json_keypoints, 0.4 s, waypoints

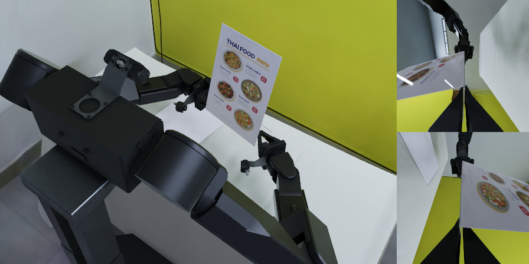R 439 -156 188, 56 83 2, -7 3 100, 2. L 466 10 185, -18 -98 1, 7 -2 -100, 2. Camera -344 -506 1153, 53 39 -75, 60 -80 0
{"right": {"points": [372.1, -255.2, 185.6, 439.6, -155.8, 176.4, 438.0, -155.2, 198.7]}, "left": {"points": [487.8, 127.9, 183.2, 466.6, 9.6, 173.6, 465.1, 10.2, 195.9]}}

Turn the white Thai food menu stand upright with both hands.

{"right": {"points": [369.4, -252.1, 179.6, 438.8, -153.5, 157.2, 435.3, -152.5, 207.7]}, "left": {"points": [488.9, 128.2, 182.1, 466.9, 10.2, 172.2, 465.5, 10.5, 192.1]}}
